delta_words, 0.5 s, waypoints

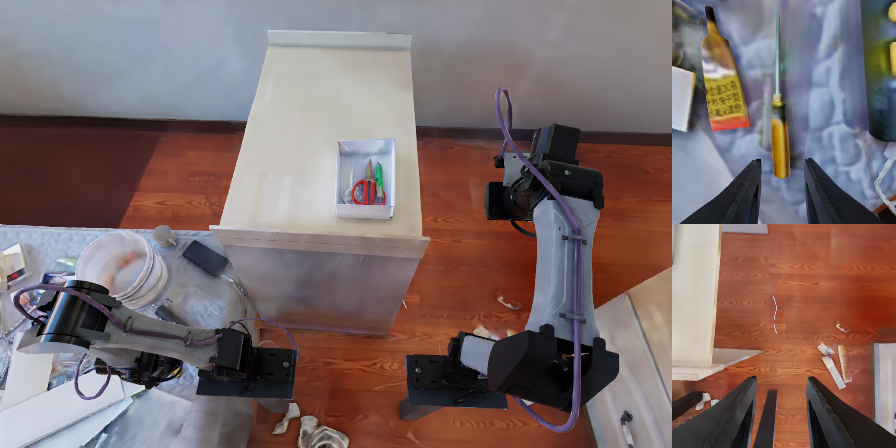R 324 608 425, 3 88 48, 100 -1 -5, 31. L -443 1024 204, -16 97 17, 71 0 71, 26. Camera 1071, 0 85 53, 100 0 0

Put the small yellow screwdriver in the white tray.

R right 0 tipaway 0 open 1 L left 2 down 41 near 1 ccw 2 close 1
